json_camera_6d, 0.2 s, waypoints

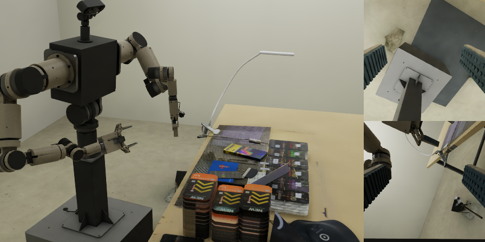R -228 65 1981, 69 -25 68, 30 95 4, 76. L -33 62 2088, 5 94 35, 9 34 -93, 76. Base. Camera 871, 0 -94 -34
{"right": {"position": [-0.228, 0.065, 1.981], "rotation": [0.660, -0.181, -0.729, 0.303, 0.952, 0.037], "gripper": 0.076}, "left": {"position": [-0.033, 0.062, 2.088], "rotation": [0.994, -0.084, 0.069, 0.094, 0.343, -0.935], "gripper": 0.076}, "base": [0.000, 0.000, 0.000]}

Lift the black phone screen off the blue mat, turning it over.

{"right": {"position": [-0.228, 0.065, 1.980], "rotation": [0.659, -0.182, -0.730, 0.303, 0.952, 0.036], "gripper": 0.076}, "left": {"position": [-0.033, 0.062, 2.088], "rotation": [0.995, -0.078, 0.056, 0.080, 0.343, -0.936], "gripper": 0.076}, "base": [0.020, -0.002, -0.009]}
